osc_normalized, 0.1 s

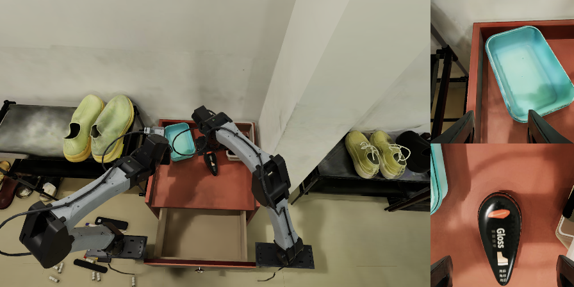R 369 -20 481, 17 5 -98, 28 -96 0, 79. L 335 173 543, 75 1 -66, 0 -100 -1, 42. Camera -103 -37 1345, 50 0 -86, 5 -100 2

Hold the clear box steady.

[0.005, 0.007, -0.058, -0.006, 0.026, 0.018, -0.64, 0.000, 0.000, 0.000, 0.000, 0.000, 0.000, 0.18]
